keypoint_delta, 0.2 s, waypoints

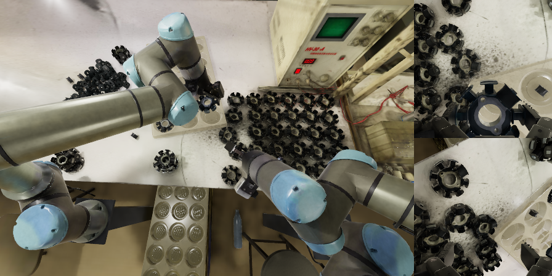R 107 556 168, -15 84 52, -83 -40 40, 87. L -5 571 374, 25 97 -6, -96 25 11, 86. Camera 745, -1 93 37, 100 1 0

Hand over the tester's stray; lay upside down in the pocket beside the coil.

R483552504521511409525553457 L529558516501488499430527510
